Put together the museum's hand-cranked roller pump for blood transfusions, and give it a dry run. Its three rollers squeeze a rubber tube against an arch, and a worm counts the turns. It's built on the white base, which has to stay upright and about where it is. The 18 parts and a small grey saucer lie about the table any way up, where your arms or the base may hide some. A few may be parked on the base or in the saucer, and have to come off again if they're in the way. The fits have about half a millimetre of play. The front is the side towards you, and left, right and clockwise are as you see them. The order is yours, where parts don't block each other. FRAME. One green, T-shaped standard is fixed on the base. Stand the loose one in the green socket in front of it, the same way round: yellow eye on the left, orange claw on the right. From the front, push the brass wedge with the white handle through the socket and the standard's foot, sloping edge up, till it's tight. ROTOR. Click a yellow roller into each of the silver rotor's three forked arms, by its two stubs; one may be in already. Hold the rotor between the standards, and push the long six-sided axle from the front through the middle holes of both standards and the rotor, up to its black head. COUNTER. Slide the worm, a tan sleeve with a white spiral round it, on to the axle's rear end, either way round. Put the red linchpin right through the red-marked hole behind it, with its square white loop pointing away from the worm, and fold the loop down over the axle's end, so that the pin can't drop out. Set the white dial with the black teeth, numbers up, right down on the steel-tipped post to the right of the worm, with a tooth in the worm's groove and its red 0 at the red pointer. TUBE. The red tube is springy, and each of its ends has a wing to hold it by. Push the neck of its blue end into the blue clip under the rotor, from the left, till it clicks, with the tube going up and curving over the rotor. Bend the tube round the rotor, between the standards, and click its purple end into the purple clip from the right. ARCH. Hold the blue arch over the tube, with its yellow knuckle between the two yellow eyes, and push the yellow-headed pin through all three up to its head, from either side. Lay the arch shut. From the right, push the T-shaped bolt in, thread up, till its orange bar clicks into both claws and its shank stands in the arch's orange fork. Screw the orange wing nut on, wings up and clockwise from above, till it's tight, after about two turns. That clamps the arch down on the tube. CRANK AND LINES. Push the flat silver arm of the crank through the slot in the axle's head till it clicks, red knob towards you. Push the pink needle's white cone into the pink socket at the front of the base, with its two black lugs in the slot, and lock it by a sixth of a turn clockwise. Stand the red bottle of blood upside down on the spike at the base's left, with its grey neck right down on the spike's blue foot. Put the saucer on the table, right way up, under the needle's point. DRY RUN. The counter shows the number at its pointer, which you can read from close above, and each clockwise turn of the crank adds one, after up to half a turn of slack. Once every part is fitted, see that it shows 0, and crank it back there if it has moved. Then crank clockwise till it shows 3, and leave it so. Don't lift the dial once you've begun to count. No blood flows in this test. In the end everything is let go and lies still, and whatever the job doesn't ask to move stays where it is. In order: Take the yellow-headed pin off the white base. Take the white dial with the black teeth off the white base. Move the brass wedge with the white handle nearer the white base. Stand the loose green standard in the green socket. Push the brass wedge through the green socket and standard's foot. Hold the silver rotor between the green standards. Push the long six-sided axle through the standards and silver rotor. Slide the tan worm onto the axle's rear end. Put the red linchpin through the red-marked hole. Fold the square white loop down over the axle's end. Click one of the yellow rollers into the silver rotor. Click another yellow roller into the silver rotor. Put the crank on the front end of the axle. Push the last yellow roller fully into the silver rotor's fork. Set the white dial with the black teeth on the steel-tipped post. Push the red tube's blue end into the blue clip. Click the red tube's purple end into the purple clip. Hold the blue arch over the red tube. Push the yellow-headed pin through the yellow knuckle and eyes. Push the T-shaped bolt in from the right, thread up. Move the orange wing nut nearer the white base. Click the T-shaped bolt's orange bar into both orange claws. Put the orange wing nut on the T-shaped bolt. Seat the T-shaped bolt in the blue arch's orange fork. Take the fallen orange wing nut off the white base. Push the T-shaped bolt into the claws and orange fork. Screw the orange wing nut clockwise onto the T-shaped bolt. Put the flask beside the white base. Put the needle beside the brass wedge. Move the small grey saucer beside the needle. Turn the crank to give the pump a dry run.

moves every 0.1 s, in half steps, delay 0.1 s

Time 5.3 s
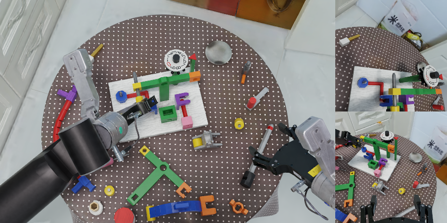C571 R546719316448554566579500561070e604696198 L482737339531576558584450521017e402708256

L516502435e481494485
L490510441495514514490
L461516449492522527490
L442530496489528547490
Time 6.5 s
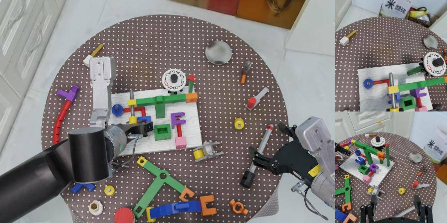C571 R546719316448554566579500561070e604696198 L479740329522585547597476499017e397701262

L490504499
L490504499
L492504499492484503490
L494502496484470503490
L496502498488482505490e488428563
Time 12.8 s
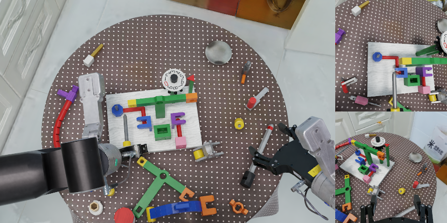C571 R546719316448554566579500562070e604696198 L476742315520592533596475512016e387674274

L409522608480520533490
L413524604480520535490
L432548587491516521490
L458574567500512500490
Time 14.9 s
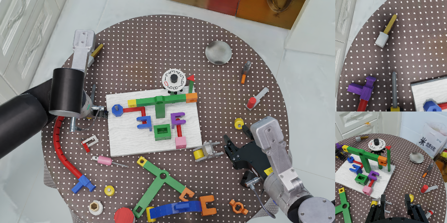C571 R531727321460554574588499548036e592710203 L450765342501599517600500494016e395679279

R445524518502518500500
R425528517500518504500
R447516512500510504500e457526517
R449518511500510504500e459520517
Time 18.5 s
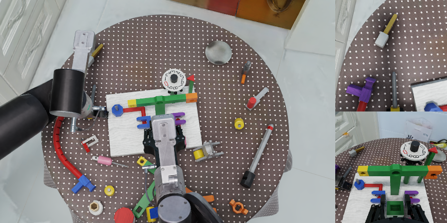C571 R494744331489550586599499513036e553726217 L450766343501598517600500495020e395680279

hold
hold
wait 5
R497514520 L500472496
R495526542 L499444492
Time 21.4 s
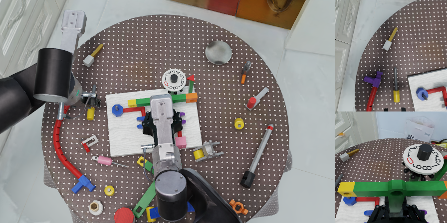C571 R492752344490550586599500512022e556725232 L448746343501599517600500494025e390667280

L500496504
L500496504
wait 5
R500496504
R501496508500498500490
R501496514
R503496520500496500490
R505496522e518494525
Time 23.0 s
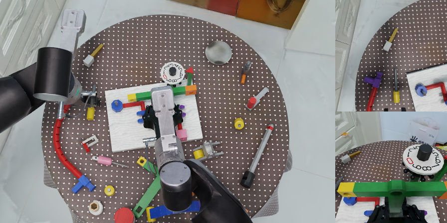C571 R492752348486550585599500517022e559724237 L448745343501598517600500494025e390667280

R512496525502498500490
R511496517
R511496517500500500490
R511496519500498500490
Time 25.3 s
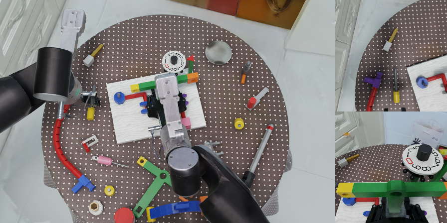C571 R493752354482551584598500521033e562722243 L448745343501598517600500494025e390667280

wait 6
R503488482
R508478463
R511466449
R516458443496498498500
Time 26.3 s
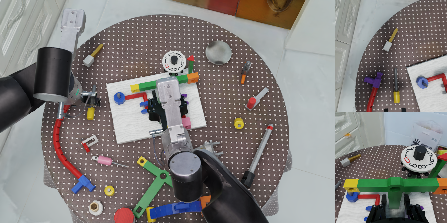C571 R495748350482550585598500521033e564722241 L448745343501598517600500494025e390667280

R524426466486492495500
R532398492477488491500
R528376528473484488500
R515382543465478486500
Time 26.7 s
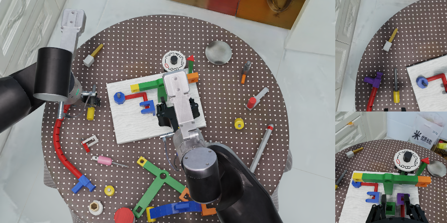C571 R499737344481561577596497527033e565722240 L448745343501598517600500494025e390667280

R508390564457474485500
R523402573440464470500e609226751
R539412576442466466500e603184726
R563418580446474466500e582156685
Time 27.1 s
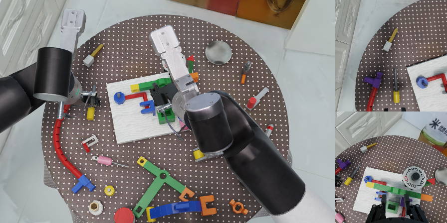C571 R494725348471579554589501546033e568704267 L448745343501598517600500494025e390667280

R585424577464492470500e558226618
R585432567481508481500e534318558
R557448550499510490500e515416517
R513488511
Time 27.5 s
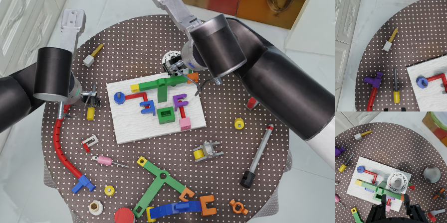C571 R503716357479591534585500553033e577669287 L448745343501598517600500494025e390667280

hold
hold
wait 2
R494524506
R491542513
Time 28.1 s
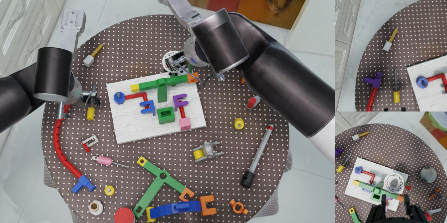C571 R504716359480591535585498553033e577667287 L448745343501598517600500494025e390667280

R486538507
R488530505496500502500e494484506
R490526507e496474506
R501520512
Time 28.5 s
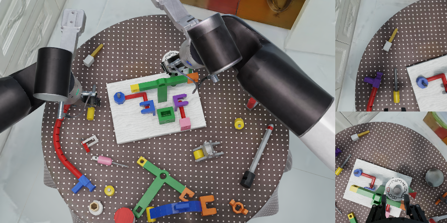C571 R501723360479592533585501553033e575669288 L448745343501598517600500494025e390667280

R499512508
R492512505
R492514505e496472506
R492516503e497464508
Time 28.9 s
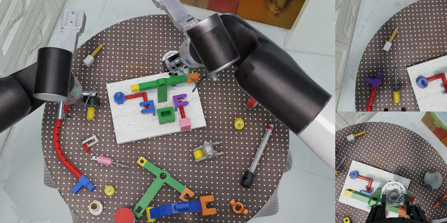C571 R501726362479592533585500553033e574667288 L448745343501598517600500494025e390667280

R501506510
R499508508
R496506504
R496504500500500500467e496478504
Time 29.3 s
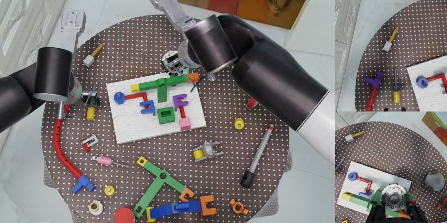C571 R501728363480592534585500553033e574663289 L448745343501598517600500494025e390667280

R496502498500500500467e498478504
R500496502502498498478
R498496502500500500486
R498496502500500500486
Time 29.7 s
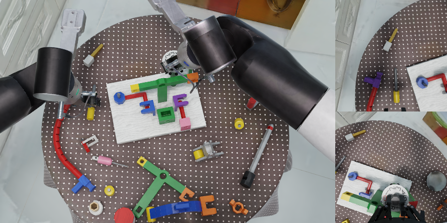C571 R501729363479592533585500553015e574661289 L448745343501598517600500494025e390667280

R498498502502500500486
hold
hold
hold
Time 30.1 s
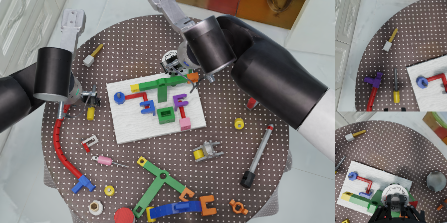C571 R501729362479592533585500553015e574661289 L448745343501598517600500494025e390667280

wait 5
R498496502
R500494500
R500490500
R500484500e500466502
R500482500e500460502
R500478500
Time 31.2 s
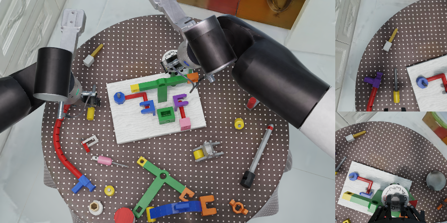C571 R501728362479592534585500552015e574658289 L448745343501598517600500494025e390667280

R500486500
R500488500
R500484500e496470500
R500484500e496464500
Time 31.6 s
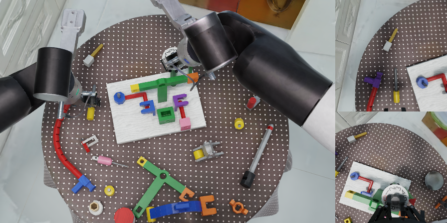C571 R501725362479592534585500552015e574655290 L448745343501598517600500494025e390667280

R500482500
R498484498
R498486498
R500486500
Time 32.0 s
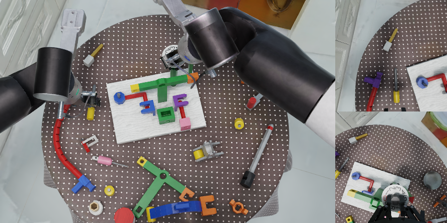C571 R501722362479592534585500552015e574650289 L448745343501598517600500494025e390667280

R500484500e496472500
R500484500e494470498
R500488502
R496494498
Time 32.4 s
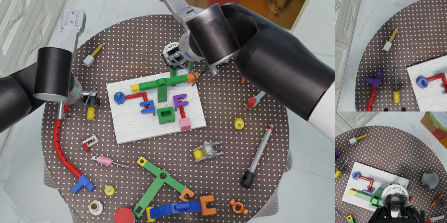C571 R501720363480592534585499552015e574646289 L448745343501598517600500494025e390667280

R496498496
R496498496
R498500498
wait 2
R508494499506480498490
R518488503512462495490
R542486499510450495490
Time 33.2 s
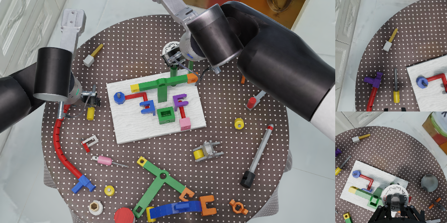C571 R502719363477591535579496561015e575645289 L448745343501598517600500494025e390667280

R556484496508440495490
R587494484494434494490e530440474
R607500475483432491490e513442481
R593502482485452491490e503460490
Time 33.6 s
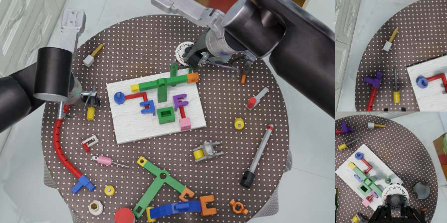C571 R510718361466590525550495587015e581641285 L448745343501598517600500494025e390667280

R585530482487450491490e496492500
R569558485490442495490
R547598483494438498490
R531620488498438500490
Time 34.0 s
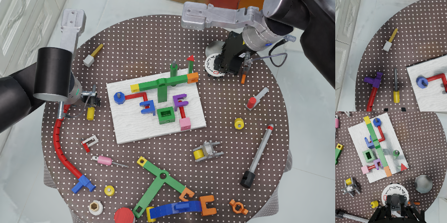C571 R525725358463593504510500600015e579641286 L448745343501598517600500494025e390667280

R523628484496440502490
R519626485498440502490
R511604489498462500490
R501582492498484500490
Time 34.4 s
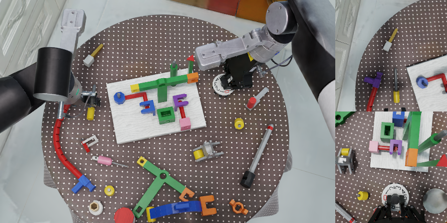C571 R530748356464592488467500594015e569658291 L448745343501598517600500494025e390667280

R500550496
R500534496
R498514498
R494506498
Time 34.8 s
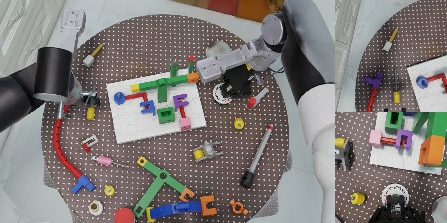C571 R531757355464592486463500593015e562667291 L448745343501598517600500494025e390667280

R496500500
hold
hold
hold
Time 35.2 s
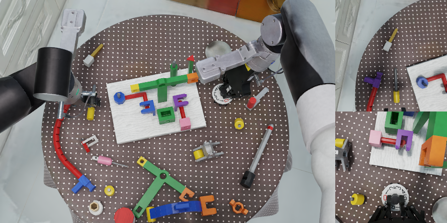C571 R531758355464592486463500593015e562668291 L448745343501598517600500494025e390667280

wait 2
R498504498
R498508498
R498510500
R498510500
R500506500
R500500500
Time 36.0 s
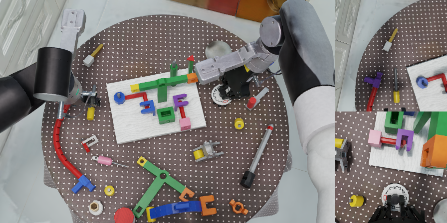C571 R530759355464592486463500593015e561669291 L448745343501598517600500494025e390667280

hold
hold
hold
hold
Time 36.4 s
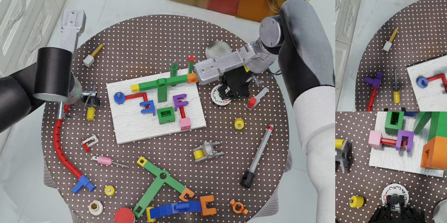C571 R530759355464592485463500593015e560669291 L448745343501598517600500494025e390667280

R502500502500500500515
R502500502500500500515
R498500500500500500513
R496502498
R498502498
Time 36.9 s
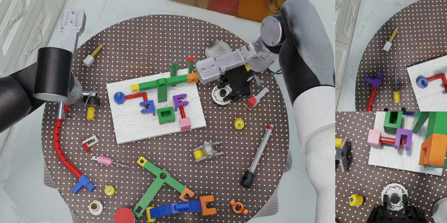C571 R531758355464592486463500593027e560670291 L448745343501598517600500494025e390667280

hold
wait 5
R506482500 L485490509519496511508
R512464503 L469480520539494519508
R521440511 L471482516554504526505
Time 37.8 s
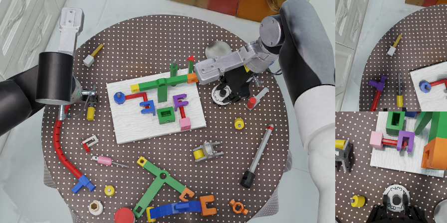C571 R531757354464592485462501593028e562668291 L445743346495596528600506497030e389667279

R523426513 L475484514560512530500
R486450477502522504507 L494492504560526530500
R450480441502542506507 L502500504560534530500
R432496404501548508505e621428452 L508506499556536530500
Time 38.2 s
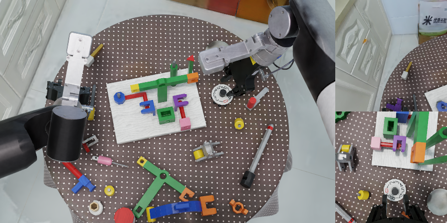C571 R532748355463592488468500595030e570659291 L441738352482574565596527495033e385670274

R425496397501552508500e605456447 L506508498556536530500
R423496395501550508500 L506506500556536530500
R423498401501546510500 L500510500556536532500
R426500407501546510500 L500508506554538532500
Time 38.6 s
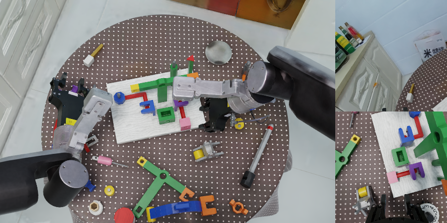C571 R517750337458590504505498600035e590650282 L443735354492533594585551489033e384675270

R425506403501548508500 L501512508550538533500e503536482
R423506401499546508500 L501508512546540535500e503532482
R421508399499546510500e507592484 L497512512543540537500
R439508422499534508500e497584488 L499508518539542542500
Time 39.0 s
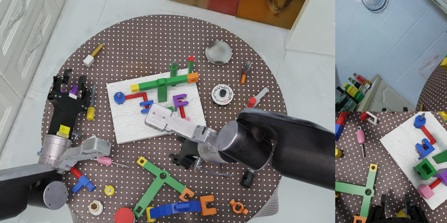C571 R502751319457588521540497591035e596658277 L445734356519494598567573491033e385681268

R453508433496524506500 L501506520535544546500
R474502468498512504500 L502502524531544550500e507498508
R487498487 L502502526528542552500e507496510
R498496504 L496502530524540555500
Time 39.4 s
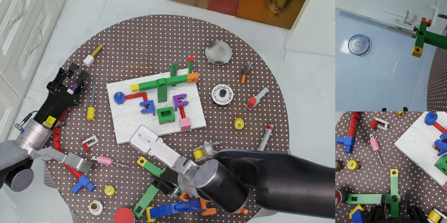C571 R493753307459586529557500582035e595671275 L447735360558482579533594497033e387680271

R498496504 L500500532522540559500
R498496504 L500500534516540563500
R500496504 L502502534512542565500
R500496504 L500496536512542565500
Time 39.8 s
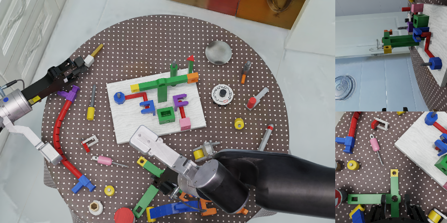C571 R493753307459586529557500582035e595671275 L448737364581501559496600504033e389676276

R500496504 L502498536512542565500
R498496504 L504498536510542567500
R498496504 L504498536510542567500e555460546
R500496504 L504498534510540567500e561464544
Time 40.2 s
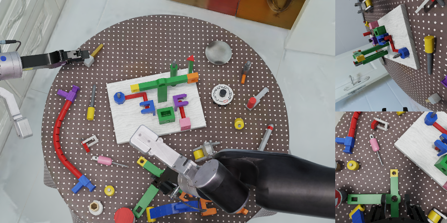C571 R493753307459586529557500582035e595671275 L449738369586539533453586519033e396665285

R500498504 L504502534510536565500
R500498504 L502516526509532570500
R500498504 L497528518509528574500
R500498504 L492538507509522576500e535462516
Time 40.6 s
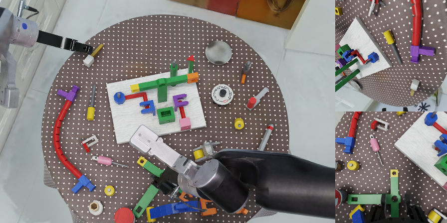C571 R493753307458586529557500582035e595671275 L447742375557580515423547542033e411657294

R500498504 L492544501509518578500e533476512
R500498502 L504532498506512556500
L510524497503510538500
L502514498501504520500
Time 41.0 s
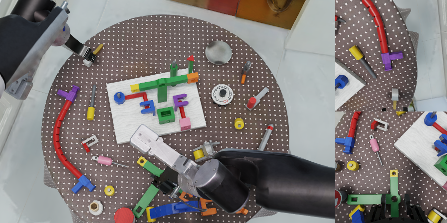C571 R493753307458586529557500582035e595671275 L445750376515598516415505552033e418652297

L502506498
hold
hold
hold
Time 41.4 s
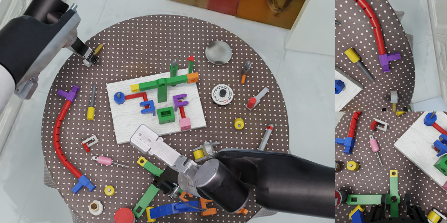C571 R493753307458586529557500582035e595671275 L445751376510598516415500553033e421653298

L500524502
L502542504
L502542502500502500500
L502534502
L500530504
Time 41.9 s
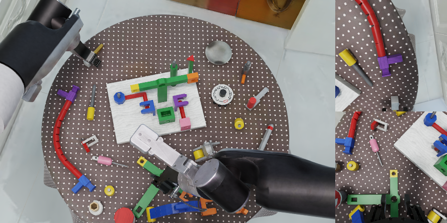C571 R493752307458586529557500582035e595671275 L446757377510598516415500553033e424658298

L502530502e512534497
L500520502e506528498
L506516500
L504514502
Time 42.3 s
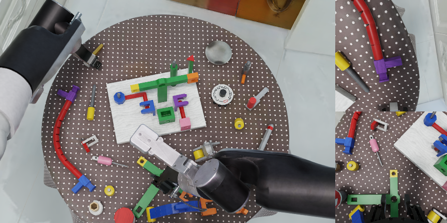C571 R493752307458586529557500582035e595671275 L446762378510598516416500554033e426663298

L504516502
L502518502
L500518502
L500512500
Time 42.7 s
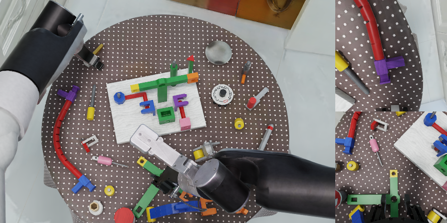C571 R493752307458586529557500582035e595671275 L447764378511598516415500553033e429666298

L500506500500500500467
L498502500500500500467
L498502500500500500479
L498502500500500500485
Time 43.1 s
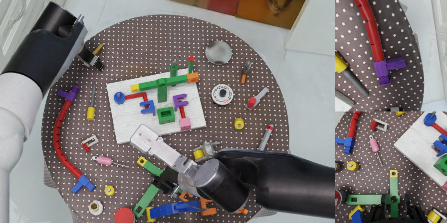C571 R493752307458586529557500582035e595671275 L447765378511598516415500553016e431668297

L500502500500500500485
L500500500500500500485
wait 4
R490518507
R483534511498500498500
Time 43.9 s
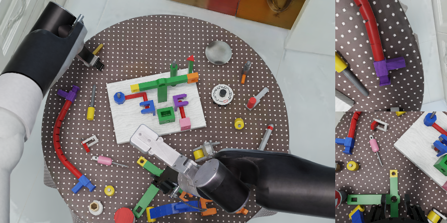C571 R493752307458586529557500582035e595671275 L447765378511598516415501553016e431668297

R482536503
R484530501
R486528503
R488526501
